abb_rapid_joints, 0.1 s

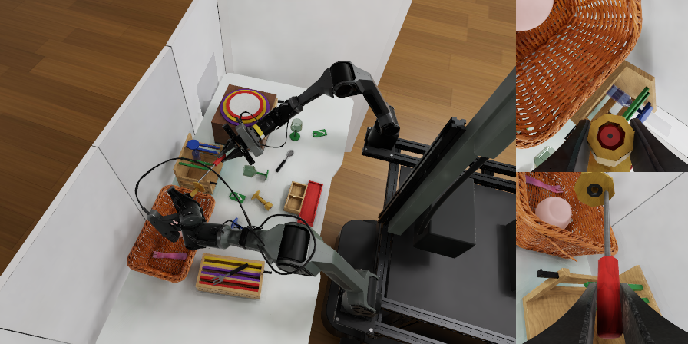R joints 19 128 -75 -50 -44 -15, 503 1 162, 59 76 -26, 65 -26 71, 15. L joints 1 126 -102 -53 50 -28, 548 187 170, 45 -62 -65, 67 -25 70, 28. Camera 206 568 1107, 15 -50 -85, -96 -29 0
T_ROB_R: MoveAbsJ [18.5,128.0,-75.1,-49.9,-44.3,-14.8], vmax, fine, tool0;
T_ROB_R: g_MoveTo 14.7;
T_ROB_L: MoveAbsJ [0.7,126.3,-101.9,-53.2,49.8,-27.8], vmax, fine, tool0;
T_ROB_L: g_MoveTo 27.5;

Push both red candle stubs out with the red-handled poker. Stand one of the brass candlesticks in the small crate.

T_ROB_R: MoveAbsJ [19.3,129.1,-75.8,-50.7,-44.8,-14.0], vmax, fine, tool0;
T_ROB_R: g_MoveTo 0.0;
T_ROB_L: MoveAbsJ [0.5,126.9,-102.8,-53.1,51.3,-27.8], vmax, fine, tool0;
T_ROB_L: g_MoveTo 0.0;
